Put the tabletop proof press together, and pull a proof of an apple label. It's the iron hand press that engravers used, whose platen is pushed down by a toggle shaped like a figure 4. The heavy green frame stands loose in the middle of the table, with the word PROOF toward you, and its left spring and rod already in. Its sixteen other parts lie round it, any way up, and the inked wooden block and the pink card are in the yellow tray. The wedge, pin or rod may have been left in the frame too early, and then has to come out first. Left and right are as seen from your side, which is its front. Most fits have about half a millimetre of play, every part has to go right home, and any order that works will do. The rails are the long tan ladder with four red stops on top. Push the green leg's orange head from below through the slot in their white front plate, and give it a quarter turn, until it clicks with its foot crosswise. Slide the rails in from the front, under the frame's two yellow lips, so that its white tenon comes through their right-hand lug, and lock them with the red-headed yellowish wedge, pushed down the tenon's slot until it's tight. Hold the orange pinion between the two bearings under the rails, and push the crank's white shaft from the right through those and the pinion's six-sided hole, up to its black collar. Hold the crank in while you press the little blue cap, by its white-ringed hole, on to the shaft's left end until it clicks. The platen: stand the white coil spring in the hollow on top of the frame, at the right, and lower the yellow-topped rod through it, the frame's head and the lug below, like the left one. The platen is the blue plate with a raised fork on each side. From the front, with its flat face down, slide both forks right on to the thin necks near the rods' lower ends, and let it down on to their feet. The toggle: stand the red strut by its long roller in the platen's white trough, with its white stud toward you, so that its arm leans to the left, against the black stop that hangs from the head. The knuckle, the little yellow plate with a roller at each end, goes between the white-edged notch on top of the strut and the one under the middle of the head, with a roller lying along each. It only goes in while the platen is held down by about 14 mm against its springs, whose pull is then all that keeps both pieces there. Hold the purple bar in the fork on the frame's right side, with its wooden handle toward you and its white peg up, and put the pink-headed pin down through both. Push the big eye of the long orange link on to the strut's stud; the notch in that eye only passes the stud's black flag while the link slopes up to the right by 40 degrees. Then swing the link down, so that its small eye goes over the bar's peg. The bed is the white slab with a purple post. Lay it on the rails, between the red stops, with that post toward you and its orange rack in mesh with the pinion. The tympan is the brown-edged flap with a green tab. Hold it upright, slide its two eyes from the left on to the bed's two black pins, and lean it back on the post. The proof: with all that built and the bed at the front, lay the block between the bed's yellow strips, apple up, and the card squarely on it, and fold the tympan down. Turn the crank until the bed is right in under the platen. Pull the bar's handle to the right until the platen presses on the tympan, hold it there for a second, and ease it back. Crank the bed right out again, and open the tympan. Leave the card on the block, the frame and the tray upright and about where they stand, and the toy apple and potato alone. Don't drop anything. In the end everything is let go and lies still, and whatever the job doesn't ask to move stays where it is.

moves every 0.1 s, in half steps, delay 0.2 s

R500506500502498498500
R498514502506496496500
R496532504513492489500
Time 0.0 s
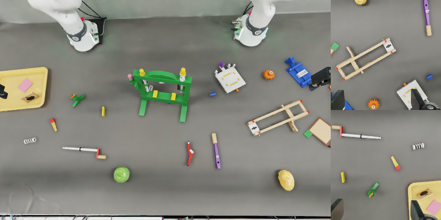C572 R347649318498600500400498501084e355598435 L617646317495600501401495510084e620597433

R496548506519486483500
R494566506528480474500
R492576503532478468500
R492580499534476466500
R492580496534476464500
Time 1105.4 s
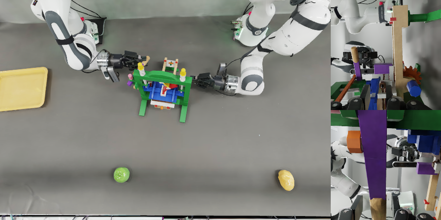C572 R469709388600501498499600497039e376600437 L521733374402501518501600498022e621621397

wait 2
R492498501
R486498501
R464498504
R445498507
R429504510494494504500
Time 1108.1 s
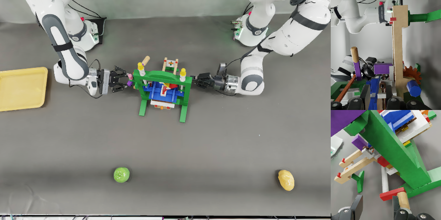C572 R445735374585552514477558422039e378602432 L521733374402501518501600498022e621621397

R484524497477482515500
R486522497479482515500
R486522497479482517500
R486524495479482517500
R488518497483486513500
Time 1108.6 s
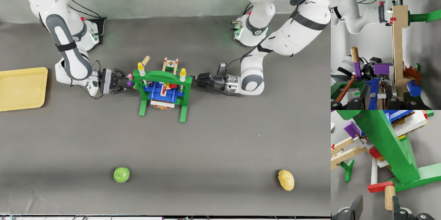C572 R443739372580559512479546414039e379602432 L521733374402501518501600498022e621621397

R488518497483486513500
R488518497483486513500
R490514499485488511500
R492510501489488509500
R494508502492490507500
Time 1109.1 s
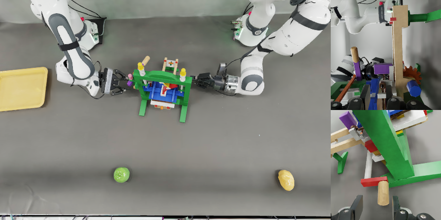C572 R441741371577563510480539410039e380602433 L521733374402501518501600498022e621621397

R494508502494490508500
R494506502494492508500
R494506502494492508500e494498500
R494504502494492506500
R498502502496494502500
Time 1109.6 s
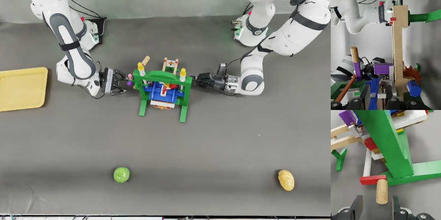C572 R441742371576565511481537409039e380602433 L521733374402501518501600498022e621621397

R496496500
R494496496
R494496496
R498494498
R502494502
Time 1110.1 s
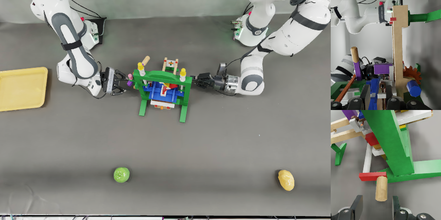C572 R441743371574567511484534407039e380602432 L521733374402501518501600498022e621621397

R504494504
R504494504
R504494504
R502494502
R502494502
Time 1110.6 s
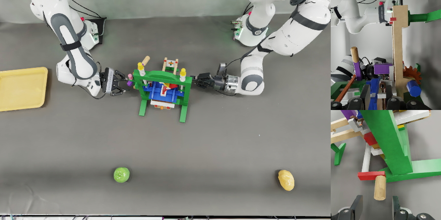C572 R440743371574566511484534407039e380602432 L521733374402501518501600498022e621621397

R500494502
R500496502
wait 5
R504506502
R510512505
R520522505
R528532504
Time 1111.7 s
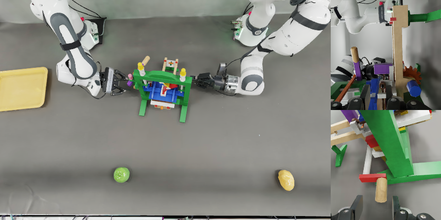C572 R441742371574566512484534407039e380602432 L521733374402501518501600498022e621621397

R528534502
R530540498
R530542494
R533542490
R531540486
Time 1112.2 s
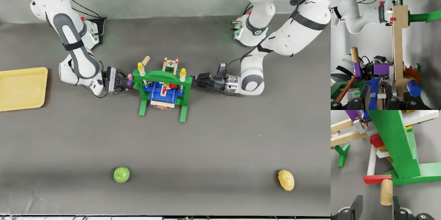C572 R443744373574565513485536408039e381603432 L521733374402501518501600498022e621621397

R531538484
R531538484
R529534486
R527534486
R525532488
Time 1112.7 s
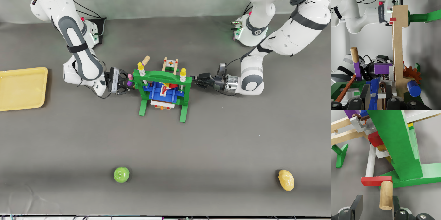C572 R446747374574565513485536408039e384604431 L521733374402501518501600498022e621621397

R523530487
R523528487
R521526487
R519526487
R519526487
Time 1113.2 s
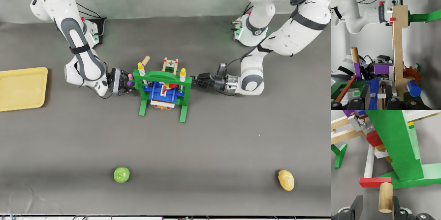C572 R447748374574565513485536408039e386605430 L521733374402501518501600498022e621621397

R519526487
R517524489
R510520493
R504512494
R500502496
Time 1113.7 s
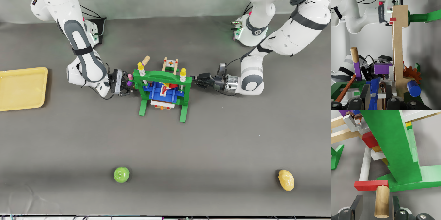C572 R449750373575566512484535408039e388607429 L521733374402501518501600498022e621621397

R498494498
R496490500
R496490500
R496490500
R496490500
R496490502
R498490502
R498492504
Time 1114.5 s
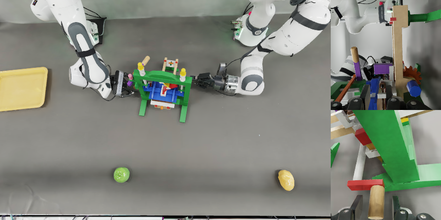C572 R450752372574566512484534407039e391608428 L521733374402501518501600498022e621621397

R498494506
R496498506
R496500506
R496500506
R496500504
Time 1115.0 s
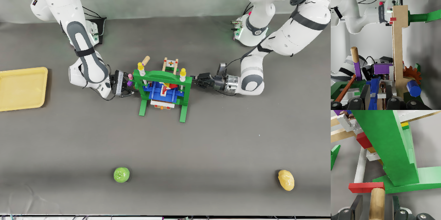C572 R450751371574566511484534407039e390608429 L521733374402501518501600498022e621621397

hold
hold
hold
R500500498500500502460
R500502498500500502460
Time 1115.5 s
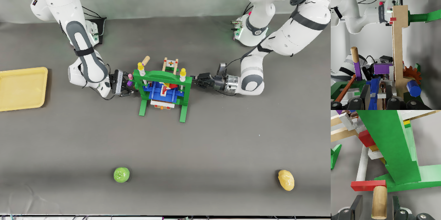C572 R450751372574566511484535408039e390607429 L521733374402501518501600498022e621621397

R500502498500500502462
R500502500500500502478
R500502500500500502481
R500502500500500502481
R500502500500500502481
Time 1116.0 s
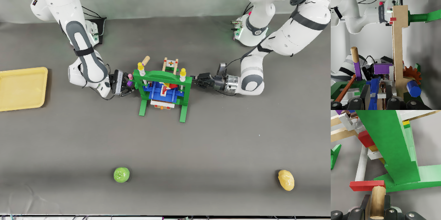C572 R449751372574566511484534408019e390607429 L521733374402501518501600498022e621621397

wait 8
R500498498
R500496496
R498488494
R499482492
R498470494
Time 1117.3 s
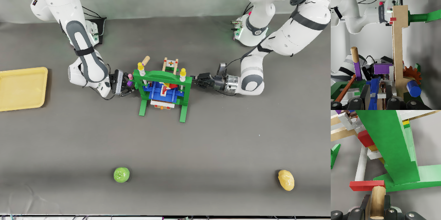C572 R449751372574566511483534407019e389607429 L521733374402501518501600498022e621621397

R498462496
R500458504
R501454510
R503456520
R504458526
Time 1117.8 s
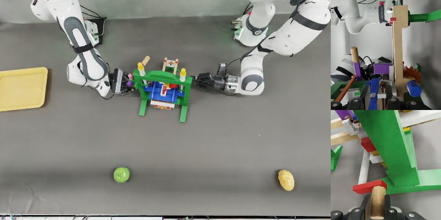C572 R449747372573567511484533407019e387605431 L521733374402501518501600498022e621621397

R504462532
R506466538
R507472545
R509478549
R509488551
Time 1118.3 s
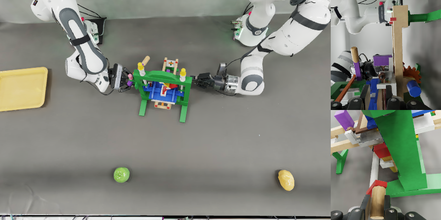C572 R450742375573567510483532407019e382602435 L521733374402501518501600498022e621621397

R509496553
R509506551
R509512549
R509520543
R508526539
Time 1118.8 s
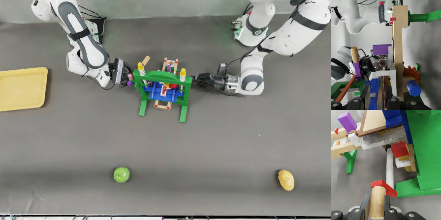C572 R451741382573567511483534407019e379600438 L521733374402501518501600498022e621621397

R508534535
R506540532
R506550528
R504556524
R503560516
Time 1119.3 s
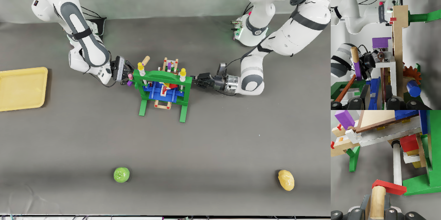C572 R452744386574567510483533407019e380600438 L521733374402501518501600498022e621621397

R502562506
R500562496
R499564488
R497560478
R496558470
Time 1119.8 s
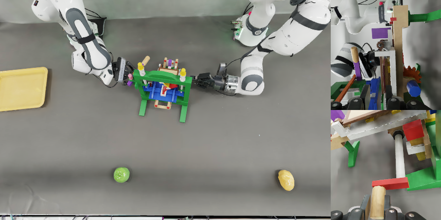C572 R452749388574567511483534408019e385603436 L521733374402501518501600498022e621621397

R496546472
R496540466
R496534464
R494530462
R496526466
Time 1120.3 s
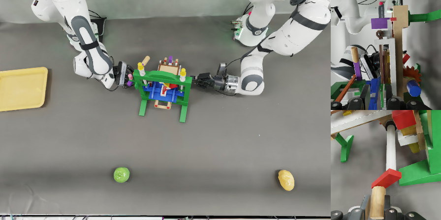C572 R452754385573567512483535408019e390606433 L521733374402501518501600498022e621621397

R496522466
R496520464
R494518464
R494516464
R496516464
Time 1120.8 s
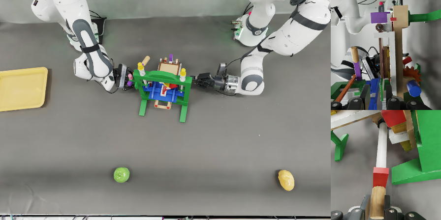C572 R451756383573567511483534408019e392607431 L521733374402501518501600498022e621621397

R496514468
R498512472e510516475
R498512476
R497512478
R497512478
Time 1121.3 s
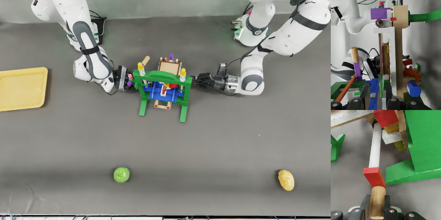C572 R451757381573567511482534408019e392608430 L521733374402501518501600498022e621621397

R499512480
R499510484
R501510490
R500508498
R500506500
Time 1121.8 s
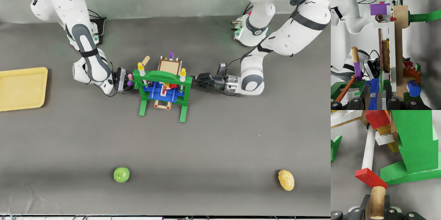C572 R450757378574566511483534408019e393609428 L521733374402501518501600498022e621621397

R500506500
R500506500
R500504500
R500504498
R500500496
R498498494
R499496492
R499494488
R499494488
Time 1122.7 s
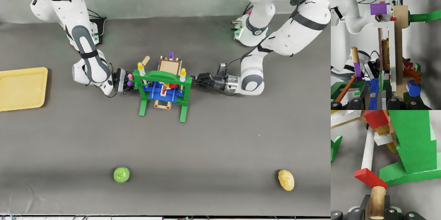C572 R450757378574566511484534408019e393610427 L521733374402501518501600498022e621621397

R499494488
R499494492
R499494492
R499494492
R499494492
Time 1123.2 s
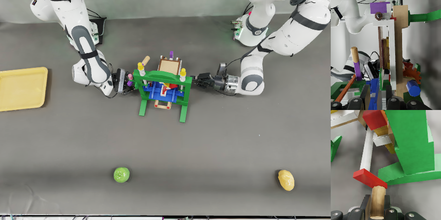C572 R450757377574566512484534407019e393610427 L521733374402501518501600498022e621621397

R499494492
R499494492
R498494494
R498494494
R498494494 L496500502
R500494494 L492500501
R500494494 L478502505
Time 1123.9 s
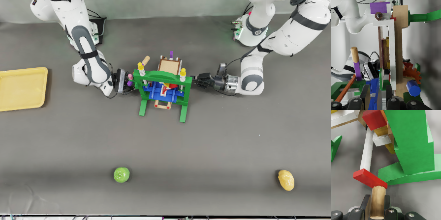C572 R450757377574566512484534407019e393610427 L521733374402501518501600498022e620621397

R500494494 L465502508
R500494494 L451504511502500498500
R500494494 L445506509
R500496494 L448510501
R500494494 L452510497
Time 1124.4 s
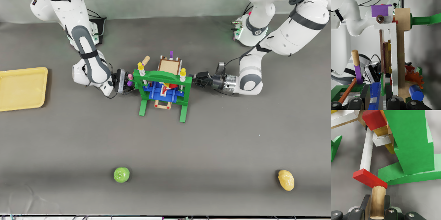C572 R450757377574566512484534407019e393610427 L518732376402501520500600498022e619621397

R500494494 L458512493502494498500
R500496494 L463512490502494498500
R500496494 L467512490502494498500
R500494494 L467512488502494498489
R500494494 L465512490502494498489
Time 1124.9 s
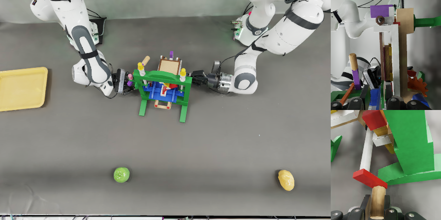C572 R450757377574566512484534407019e393610427 L513732378402501521501600498022e617621397

R500494494 L469512490502492498489
R500496494 L471512490502492498500
R500496494 L473510490502492500500
R500496494 L477510489502494500500
R500494494 L479510489500494500500
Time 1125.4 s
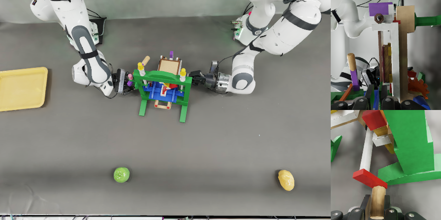C572 R450757377574566512484534407019e393610427 L510732378402501521501600499010e616622396

R500494494 L481510489500494500500
R500496494 L481510489500494500500
R500494494 L483510489500494498500
R500494494 L485508491
R500494494 L488506495
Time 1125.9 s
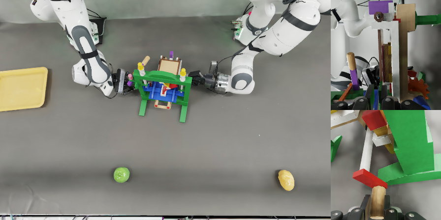C572 R450757377574566512484534407019e393610427 L509732378402501520501600499010e615622396

R500494494 L494504498
R500496494
R500494494
R500496494
R500496494
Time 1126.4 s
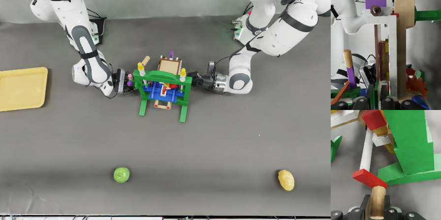C572 R450757377574566512484534407019e393610427 L507733377402502519502600500010e614623395

R500496494
R500494494
R500496494
R500496494
R500494494
R500494494
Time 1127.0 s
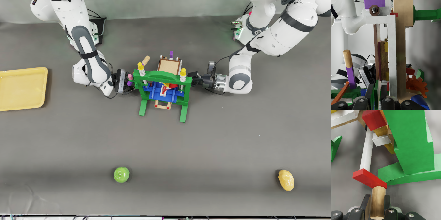C572 R450757377574566512484534407019e393610427 L507733377402502518502600499010e614623395

R500494494
R500496494
R500494494
R500496494
R500496494 L502496502498500502500
R500496494 L502492504494500504500
R500494494 L502482504484500505500
R500494494 L502470506474500506500
R500496494 L503456510463500508500
R500496494 L503442514457500509500
R500496494 L505432520453502509500
R500494494 L506426524449502509500
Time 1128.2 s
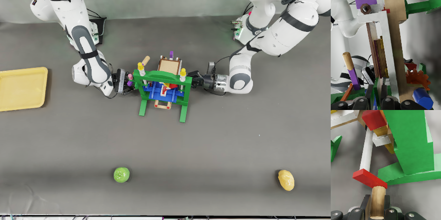C572 R450757377574566512484534407019e393610427 L507732376402502517499599484010e615622396

R500494494 L508426531449502511500
R500496494 L508426535449502511500
R500494494 L510430539449502511500
R500496494 L509432541449502509500
R500496494 L511436543447502509500
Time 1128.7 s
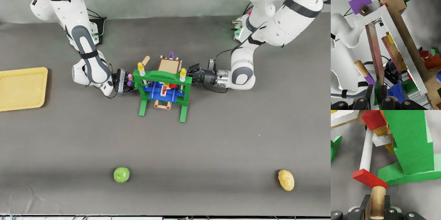C572 R450757377574566512484534407019e393610427 L508723378401502517494588453010e615615403

R500494494 L511438545447502509500
R500494494 L513440549447502511500
R500494494 L513442551449502511500
R500496494 L513446553449502511500
R500496494 L513448555449502511500
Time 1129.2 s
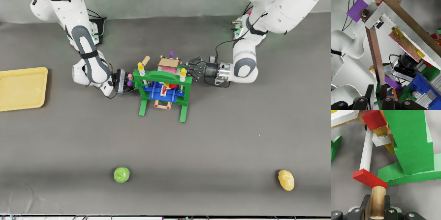C572 R450757377574566512484534407019e393610427 L509716384401502516489567427010e614608411

R500494494 L513452555447502509500
R500496494 L512454557447502509500
R500496494 L512458557447502509500
R500494494 L514460559447502511500
R500494494 L514464561447502511500
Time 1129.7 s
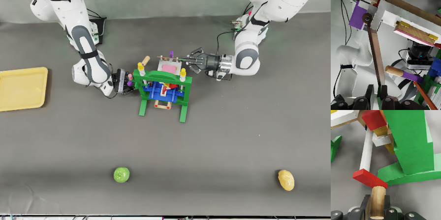C572 R450757377574566512484534407019e393610427 L510711392401501516486539409010e613603420

R500494494 L512468561449502511500
R500496494 L512472561449502511500
R500496494 L510474561447502511500
R500494494 L510478559447504509500
R500496494 L508480557449504509500
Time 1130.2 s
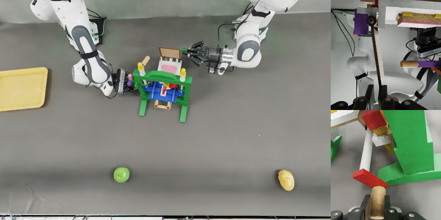C572 R450757377574566512484534407019e393610427 L512708401401501515485506401010e612599428

R500496494 L505480544463504508500
R500494494 L503482540469502508500
R500496494 L502482538472502506500
R500496494 L500484536474504506500
R500494494 L498482532478504505500
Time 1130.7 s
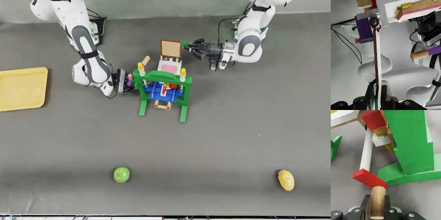C572 R450757377574566512484534407019e393610427 L514709408401501515485479403010e611598432

R500496494 L498480530480504505511
R500496494 L498480530480504507511
R500494494 L498482530480504507511
R500496494 L498482528484504505500
R500496494 L496482524486504505500
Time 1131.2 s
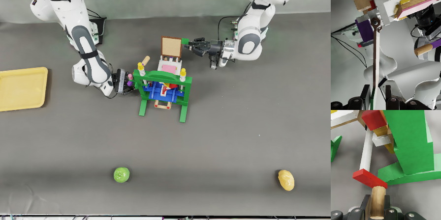C572 R450757377574566512484534407019e393610427 L515710411401501515486466407021e610597433

R500496494 L497480520490504503500
R500494494 L495478518494504504500
R500494494 L495478516496504504500
R500496494 L495478516
R500496494 L495478516
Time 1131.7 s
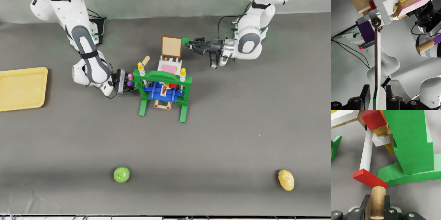C572 R450757377574566512484534407019e393610427 L515710413401501515486460409022e610597433

R500494494 L495482514
R500496494 L497488510
R500496494 L500492504
R500496494
R500494494
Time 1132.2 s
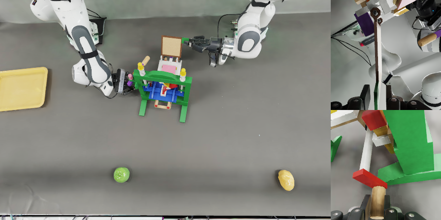C572 R450757377574566512484534407019e393610427 L514708415401500517485457411022e609597436

R500494494
R500496494 L498502496
R500496494 L498502496
R500496494 L498502496
R500496494 L498502496
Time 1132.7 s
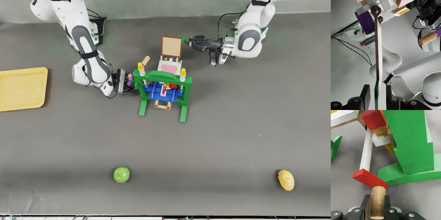C572 R450757377574566512484534407019e393610427 L515707415401500517485458411022e609596438

R500496494500502500524 L498502496
R500496494500502500524 L498502496
R500496494500502500524 L498502496
R502496502500500498514 L498502496
R503498512 L498502496
